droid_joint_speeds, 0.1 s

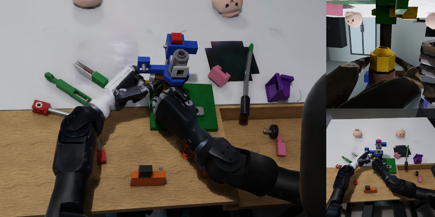R joints -43 -13 64 4 -131 4 25, 518 30 116, 98 -17 -12, 17 99 -2, 39, tips -3 91 169, -5 148 186, -16 93 120, -33 96 122, -55 97 120. L joints -34 15 -4 27 -28 6 -33, 528 67 155, -14 -95 28, 99 -15 -2, 16, tips 0 114 157, 0 155 167, 8 104 106, 27 105 107, 46 109 110. Camera 3 195 849, 53 -16 -83, -9 -99 13

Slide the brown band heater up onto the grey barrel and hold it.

[-0.12, -0.34, 0.06, 0.17, 0.30, 0.22, -1.04, 1.00, 0.000, 0.000, 0.000, 0.000, 0.000, 0.000, 0.000, 0.000, 0.000, 0.000, 0.000, 0.000, 0.000, 0.000, 0.000, 0.00, 0.00, 0.00, 0.00, 0.00, 0.00, 0.00, 1.00, 0.000, 0.000, 0.000, 0.000, 0.000, 0.000, 0.000, 0.000, 0.000, 0.000, 0.000, 0.000, 0.000, 0.000, 0.000]
